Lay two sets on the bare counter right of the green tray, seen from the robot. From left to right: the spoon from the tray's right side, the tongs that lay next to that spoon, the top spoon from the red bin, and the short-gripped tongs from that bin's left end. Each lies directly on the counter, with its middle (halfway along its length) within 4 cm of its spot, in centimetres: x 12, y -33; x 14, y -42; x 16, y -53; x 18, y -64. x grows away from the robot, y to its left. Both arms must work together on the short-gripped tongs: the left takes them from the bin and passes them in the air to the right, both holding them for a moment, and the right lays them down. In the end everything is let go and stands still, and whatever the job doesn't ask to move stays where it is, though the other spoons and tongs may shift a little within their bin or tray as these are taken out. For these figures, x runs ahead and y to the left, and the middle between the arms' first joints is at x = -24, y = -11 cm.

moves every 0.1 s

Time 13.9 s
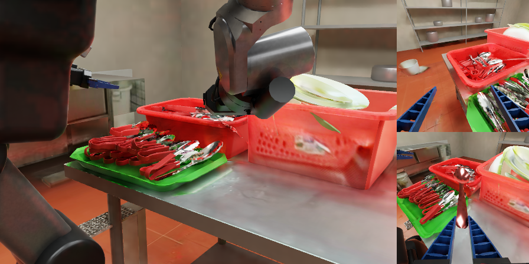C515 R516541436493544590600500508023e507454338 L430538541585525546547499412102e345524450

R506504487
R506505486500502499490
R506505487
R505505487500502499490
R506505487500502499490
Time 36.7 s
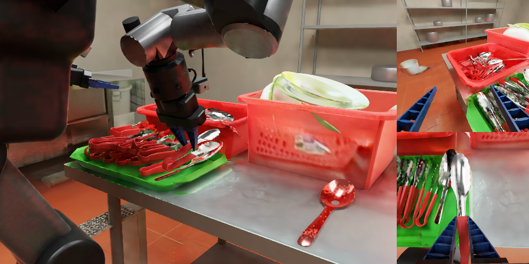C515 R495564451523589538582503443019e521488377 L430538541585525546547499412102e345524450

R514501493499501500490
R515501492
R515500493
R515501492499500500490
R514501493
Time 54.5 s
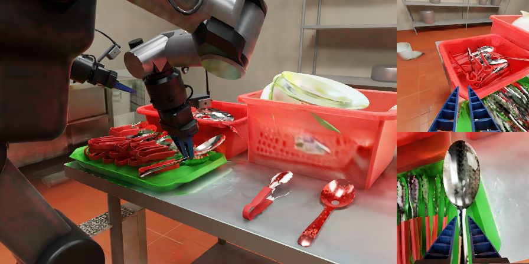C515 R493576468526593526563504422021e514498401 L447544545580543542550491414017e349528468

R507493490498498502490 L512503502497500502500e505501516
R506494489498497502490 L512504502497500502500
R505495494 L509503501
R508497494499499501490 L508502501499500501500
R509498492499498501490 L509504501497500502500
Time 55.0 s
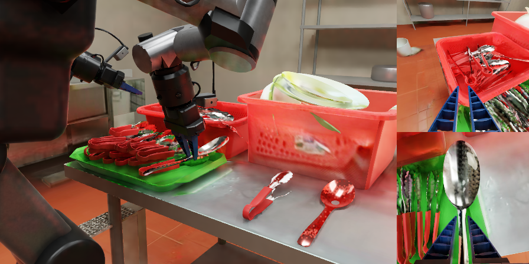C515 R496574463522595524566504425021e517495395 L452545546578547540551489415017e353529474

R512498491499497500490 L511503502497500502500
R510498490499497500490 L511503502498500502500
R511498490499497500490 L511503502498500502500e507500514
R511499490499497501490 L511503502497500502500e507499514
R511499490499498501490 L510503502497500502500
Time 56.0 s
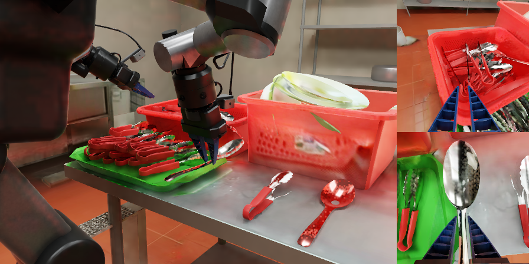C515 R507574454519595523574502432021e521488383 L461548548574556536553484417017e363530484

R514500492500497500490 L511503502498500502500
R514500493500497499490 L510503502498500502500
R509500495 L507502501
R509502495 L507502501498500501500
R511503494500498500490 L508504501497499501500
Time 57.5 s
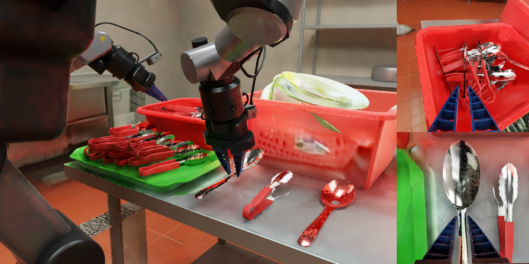C515 R520579446518595525580500440021e521484372 L471552550570564532555480419017e374528494

R503507500 Le495497505
R503506499
R502506499
R502505500
R502505500
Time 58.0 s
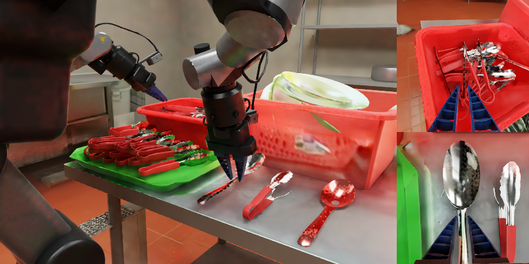C515 R521582446518595525580500440021e521485373 L472552550570564532555480419017e373528495

R502505500
R502505500
R502505500
R502505500
R502505500 Le496497505
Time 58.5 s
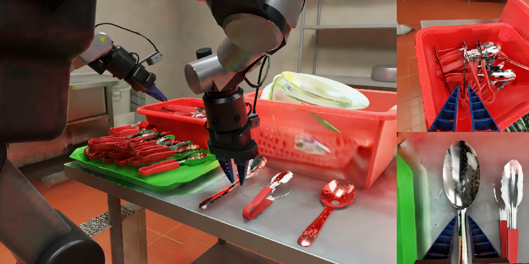C515 R522585445518595525580500440021e521486373 L472552550570564532555480419017e373528495

R502504500 Le496497505
R502504500
R502505500
R501504500
hold
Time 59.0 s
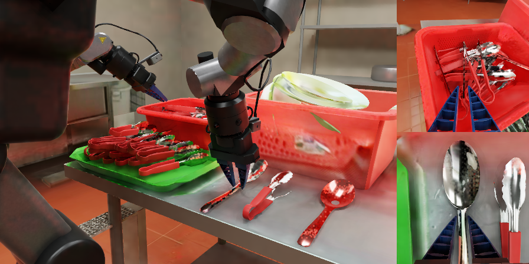C515 R523586445518595525580500440021e520487373 L472552550570564532555480419017e372527496

hold
hold
hold
hold
R500499500500499500516 L503504500501500500500
R500499500500499500516 L506509501503499500500
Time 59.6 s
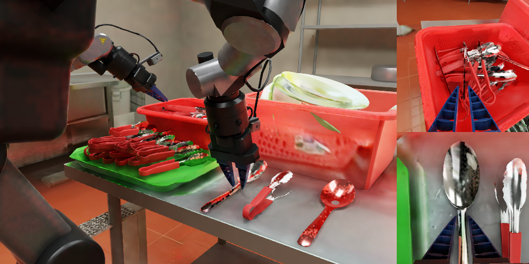C515 R523587445518595525581500441028e520487373 L472553551570564533555481419017e372527496

R501499500500500500513 L506509500503499500500
R500499500 L506510499
L506511502
L507513502
L508511502
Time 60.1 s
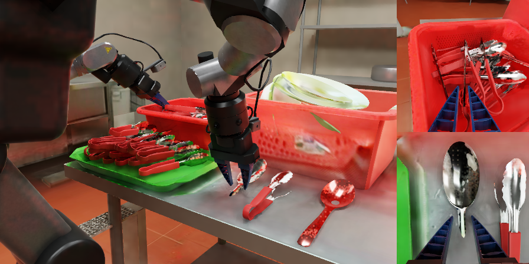C515 R523586445518595525581500441035e520487373 L475559551569563535556483419017e374528494

L508512502
L505507501
R499494499500501501500 L503502500
R499488498499503501500 L502498500
R500484499499503500500 L501498500
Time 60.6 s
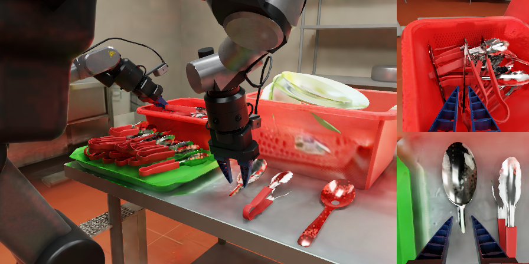C515 R523584444518596523579500439035e521485373 L477561551569563534556483419017e375529493

R499484501500503501500
R499484500500503501500
R499484500499503501500
R499484500499503501500
R500485500499503500500
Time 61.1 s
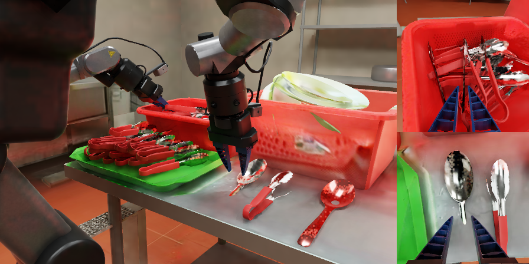C515 R522576443517596520576500435035e522481372 L477561551569563535556483419016e375529493

R499486500499503500500
R498485500500503501500
R499484500500503501500
R500484499499503501500
R499484500499503501500
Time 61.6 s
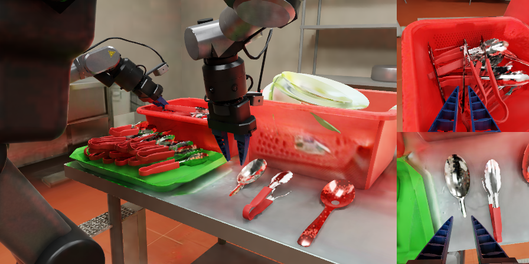C515 R520569442516597517572500430035e523478372 L477561551569563535556483419016e375529493

R500484500
R499485500500502501500
R499486500499503501500
R500491501
R500491502500502500500
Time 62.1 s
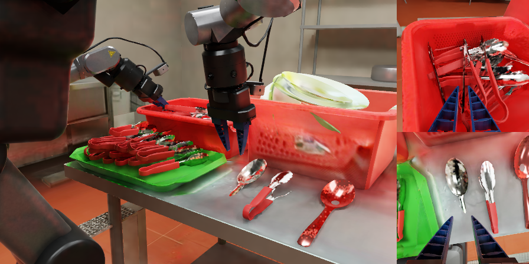C515 R520563442515598515569500428035e523475372 L477561551569563535556483419016e375529493

R499490500
R500489500500502500500
R500490500
R500491500499502501500
R500492500
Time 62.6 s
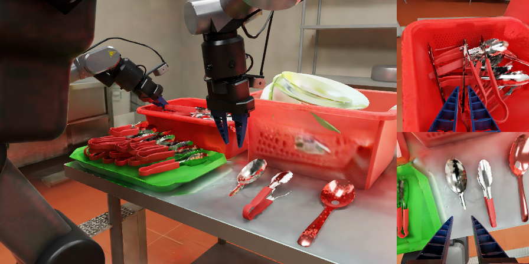C515 R519559441514598513567500425035e523472372 L477561551569563535556483419016e375529493

R501492501
R500493500500502500500
R500494500
R500494500
R500494501
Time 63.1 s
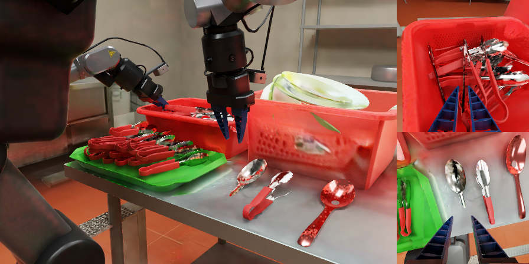C515 R519556441514598512565500424035e524471372 L477561551569563535556483419016e375529493

R500494501500501500500
R500495500
R500495500500501500500
R500494500500502501500
R500494501
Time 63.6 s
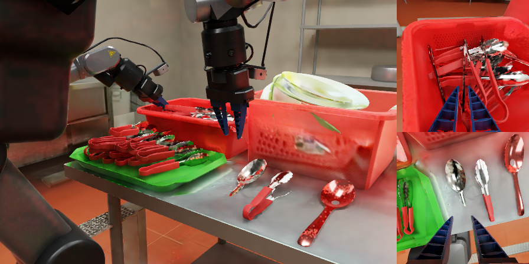C515 R518553441513598512564500423035e524470372 L477561551569563535556483419016e375529493

R501494501e500503501
R500495500499501500500e500503501
R498497500
hold
hold
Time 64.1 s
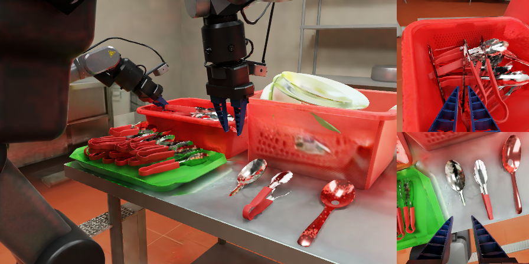C515 R518552441513599511563500422035e524470372 L477561551569563535556483419016e375529493

hold
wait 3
L500500500500500500484
L500500500500500500484
L500500500500500500495
hold
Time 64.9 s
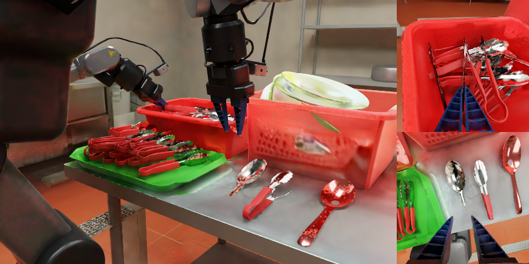C515 R518551441514598511563500422035e524470373 L477561551569563535556483419004e375529493

hold
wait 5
R497498504500503500540 L500497501
R495496509501506501540 L500494501
R493494513501507501540 L500491501
R494494512501507501532 L500491501
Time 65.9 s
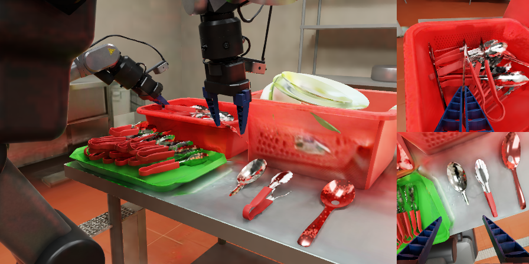C515 R516550444513599510555501417086e524471376 L477559552569563534556483419004e376528494

R495496509501504501520 L500494501
R496496508501504501508 L500491501
R494494510501506501500 L500488501
R493493513501507501500 L500485502
R493494513501507501500 L500485502
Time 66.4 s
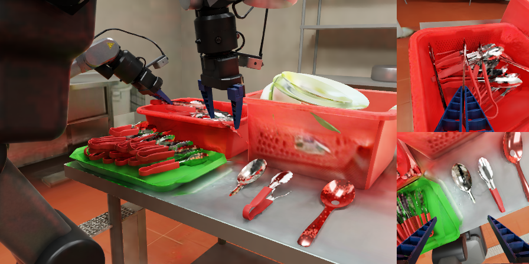C515 R513547449513599510546503411100e524472381 L477554552569564534556483419004e376528496

R496496508500504501500 L500489502
R496496507500503501500 L500490497501503500497
R496496508501505501500 L499490492501505500497
R494495510501506501500 L499488491502505499497
R495495510500505500500 L498490491502505500497
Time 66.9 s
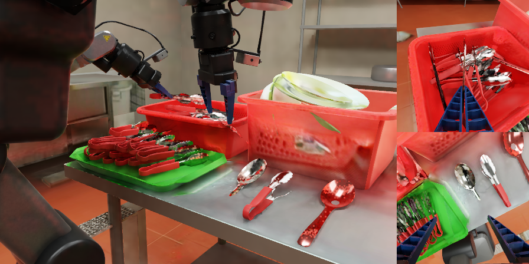C515 R511545453512599510537505407100e524472386 L477549549572562531550484415004e374526497

R494495511501505500500 L497490491502505500497
R496497507501503501500 L498493494501503500497
R497496506500504501500 L498497492501504500497
R496495508500505501500 L498498488502506500497
R494494511501506501500 L498498486502507500497
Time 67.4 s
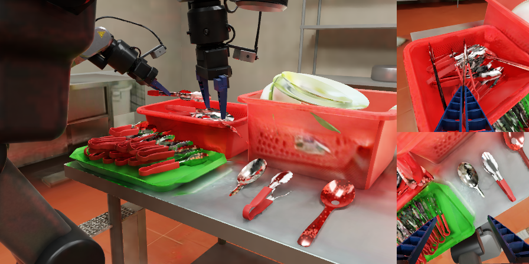C515 R509543457511599509529506404100e524472391 L476546544574561526543487411004e371526498

R494495511501506501500 L498499484502508500497
R494495510501505501500 L498499485502507500497
R494495510501505501500e499492511 L498499485502507500497
R494495510501506501500e499490512 L499499485502507500497
R495495510500506500500 L499499485502507500497
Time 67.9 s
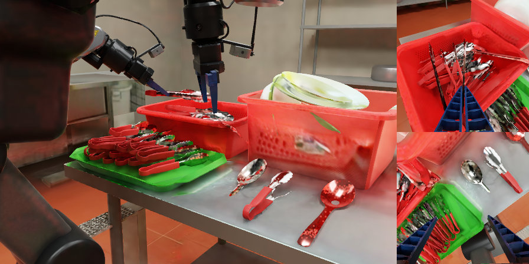C515 R506540462510599510517508402100e523471396 L475545537577560519531490405004e367525498

R495495510500506500500 L498499484502508500497
R495496510500505501500 L498499485502507500497
R494496510501505501500 L498499486502507500497
R494495510501506501500 L499499485502507499497
R494495510501505501500e497491511 L498499485502507499497
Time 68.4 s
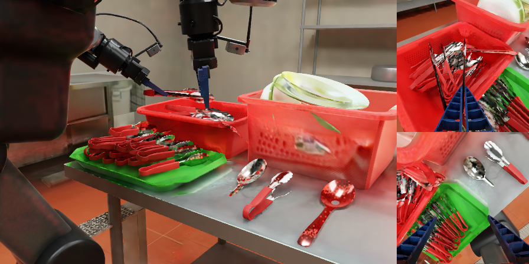C515 R503538467509599509507509401100e522470402 L475544530580559511518494402004e364524498

R494495511501505501500e497489511 L498499483502507500497
R496495510500505500500 L498499485502507500497
R495496510500505500500 L498499485502507500497
R494496510500505501500 L498499485502507500497
R494497510500504501500 L499499484502508500497
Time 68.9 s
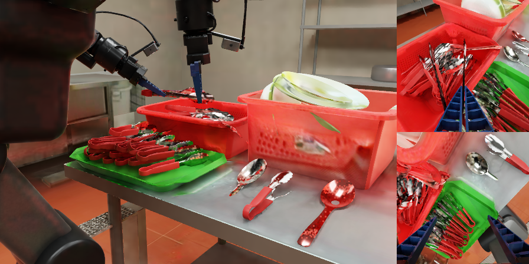C515 R500536473509599509497509400100e520467408 L474543522581558503506498400004e361523498

R494496511501504501500 L498499484501508500497
R494496511501504501500e496491510 L498499485501507500497
R494497511500504500500e495490511 L498499485502507500497
R496497511500503499500 L498499484502507500497
R494498511500502500500 L498499484502507500497
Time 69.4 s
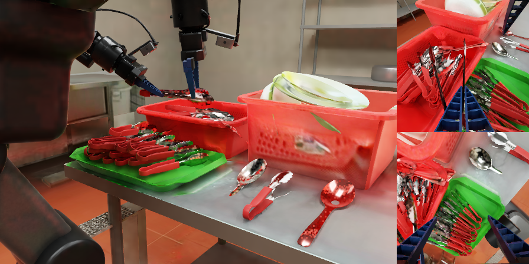C515 R497534478509599509490510401100e518465413 L473542515581558495493501400004e359521499

R494498511500503501500 L498499484502507500497
R494498510 L498499485502507500497
R495499510 L498499485502507500497
R495500510500501500500 L498500484501507500497
R495500510 L498500484501507500497
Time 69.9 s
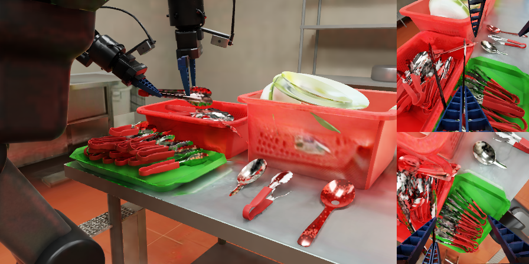C515 R494533484508599509487510401100e515464418 L472541508580558487481505402004e358520500

R495500510e494493510 L498500484502507500497
R496500510e494493509 L498499485502506500497
R498500508 L499500488501505501497
R497501506 L499501489500503501497
R497501505 L501501489
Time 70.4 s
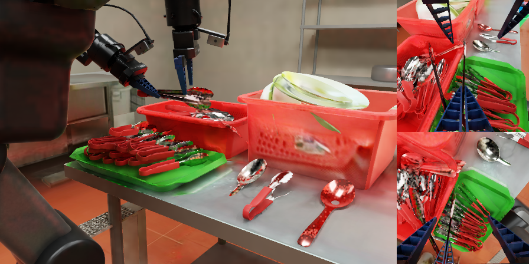C515 R492533488508599509487510401100e513463422 L472541502579559482473507404004e358520501

R498500505 L501502489500501500497
R499500505 L500502490500502500497
R498501504 L500502491
R498501503 L500502491
R499501503 L500502491500501500497
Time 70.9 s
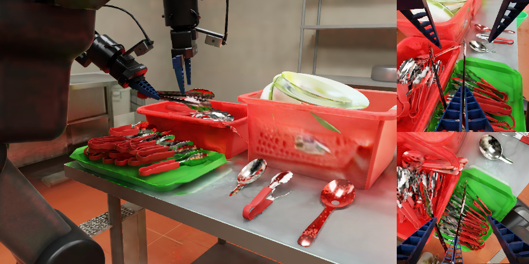C515 R491533490508599509487510401100e511463424 L472541498579559481471508405004e358521499

R500500503 L500502493
R500501503e498494502 L500501494
R499501503 L500501494
R500500503 L500501493500501500497
R499500503 L500502493
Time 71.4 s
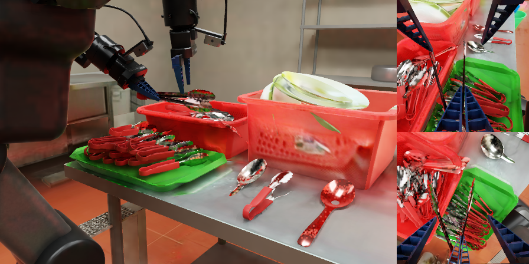C515 R490533491508599509487510401100e510461426 L472542495579558481470508405004e358521499

R499501502 L500502493
R499501502 L500502493
R499501502 L500501494500501500497
R499501502 L500501494
R499501502 L500501494
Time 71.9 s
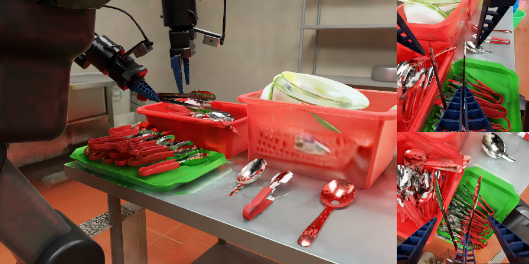C515 R489533492508599509487510401100e510461427 L473542493579558480469509405004e358522498

R499500503 L500501494
R500500502 L500501496
L500501497
L499501498
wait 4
R499505501500501500500
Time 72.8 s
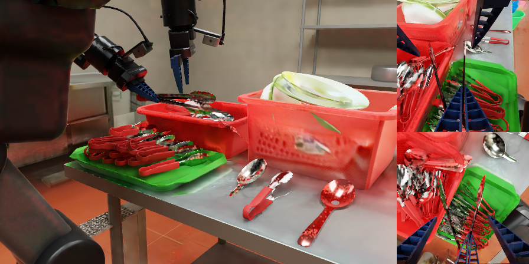C515 R489533493508599509487510401100e509462427 L473542491579558480469509405004e358522497

R498509502
R498512502
R499510501499501501500
R499509501
R498509501
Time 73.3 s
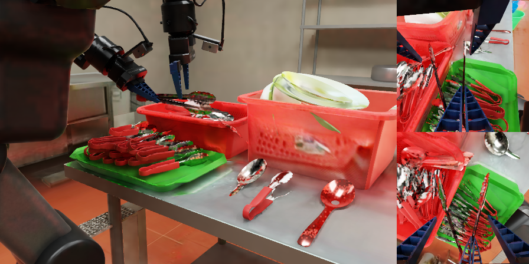C515 R489537494508599509486510402100e508463428 L472542491579558480469509405004e358522497

R497509500
R498508500
R499508500
R499507500
R498507499
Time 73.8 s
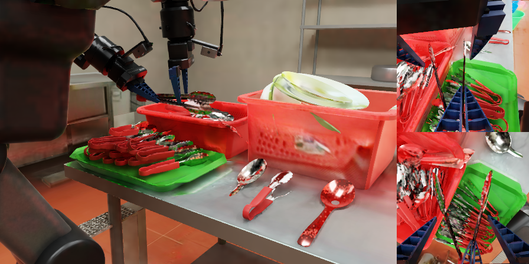C515 R488541495508599509486510402100e508465429 L472542491579558480469509405004e358522497

R498506500
R499506500
R499506500
R499507500
R498507500
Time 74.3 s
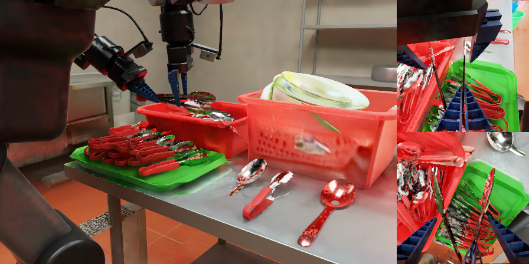C515 R487543495508599509486510401100e507466429 L472542491579558480469509405004e358522497

R499506500
R499506499
R499506500
R498506500
R499504500
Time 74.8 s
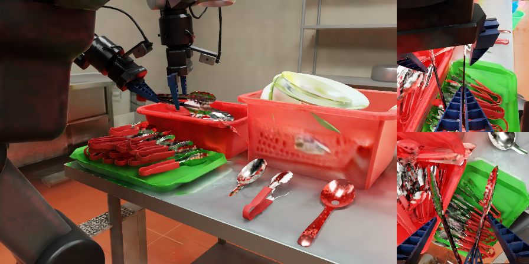C515 R487545495508599509486510401100e507468430 L472542491579558480469509405004e358522497

R500502499
hold
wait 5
R500500500500500500460
R500500500500500500460
R500500500500500500465
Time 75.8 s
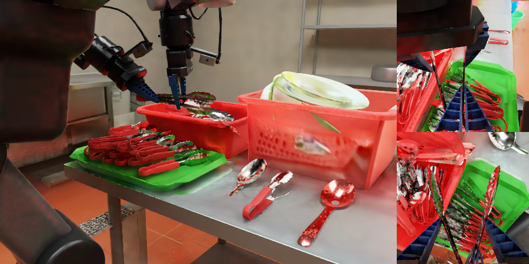C515 R487545495508599509486510402076e507468430 L472542491579558479469508405004e358522497

R499500499500500500476
R499500499500500500476
R499500499500500500476
R499501500
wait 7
L501500501500501500514
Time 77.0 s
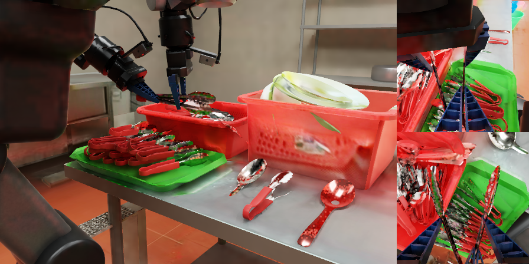C515 R487546495508599509485510402076e507468430 L472542491578559479469508405005e358522497

L501499501500501500513
R500499500 L500499500500500500509
L500499497
L497494498
L493490499
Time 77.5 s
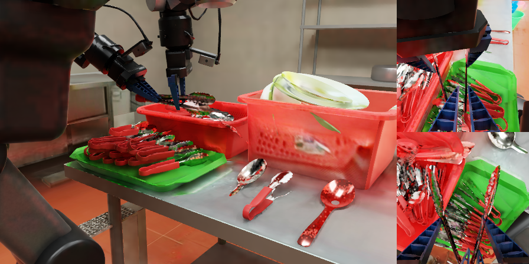C515 R487546495508599508485509402076e507468430 L472541492579558480469509405016e358522498

L491487501
L494493500
L494495502
L491494504
L489493507
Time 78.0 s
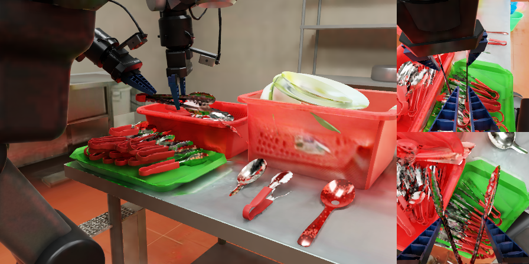C515 R487546495508599508485509402076e507468430 L468536494579558480469509405016e355519500

L489493507
L489493507
L492495505
R502500494500499499490 L493496506
R504500488501498499490 L491497507
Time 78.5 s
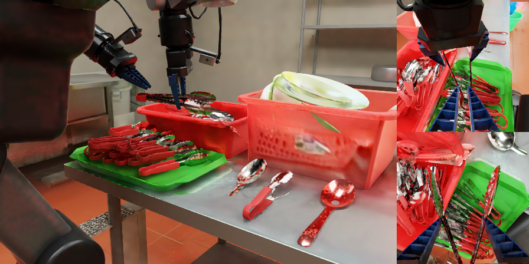C515 R487545494508599509487510401076e508467429 L464533497579558480469509405016e351516501

R504501485500498498490 L490497510
R504503484500498498490 L490498511e490490504
R504502484 L490497511e490490504
R505502484500498499490 L490498511
R504502485 L491497511
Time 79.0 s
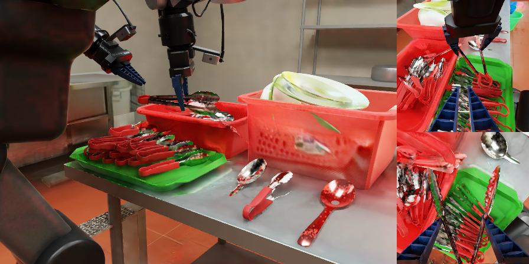C515 R490545487511599511490512401076e513466423 L460531503579558480469509405016e347512502

R503503484500498498490 L490497511
R505503484 L494499506
R505503484500498499490 L497501502
R506503485500498499490 L499501499
R505503485500497499490 L499501499
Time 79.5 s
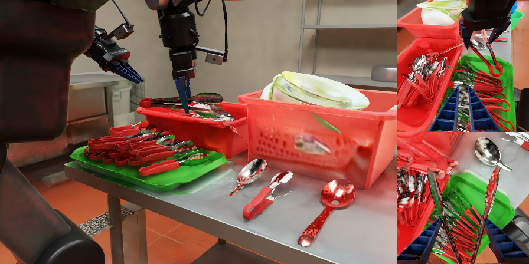C515 R493545480514598512495513401076e516466416 L458530505579558480469509405016e346511502

R505503485500497499490 L499501499
R505503484500498499490e506506487 L499501499
R505504484499498498490e506506487
R504503485499498499490
R505503486500497499490
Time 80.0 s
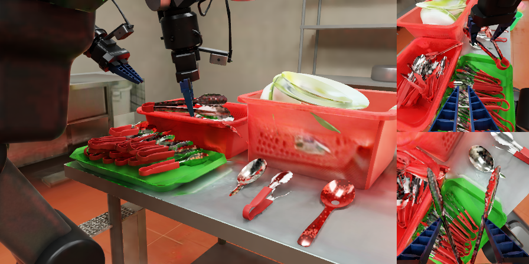C515 R496545473516598513499513401076e519466410 L458531505578558480469509405016e346511502

R507504486500497499490
R507504485499497500490
R508504486499497500490
R508504486500497499490
R507504485500497499490
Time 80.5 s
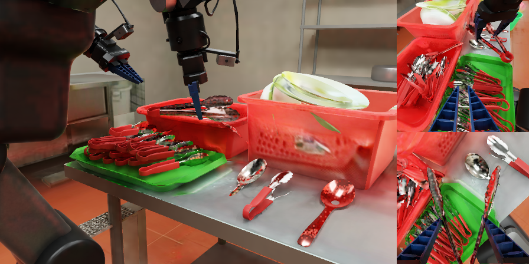C515 R500546467517597514506514401076e522466403 L458531505578559479469509405016e346511502

R506504485499497499490
R507504486
R508504486499497500490
R509504486499496500490
R508505487499497500490
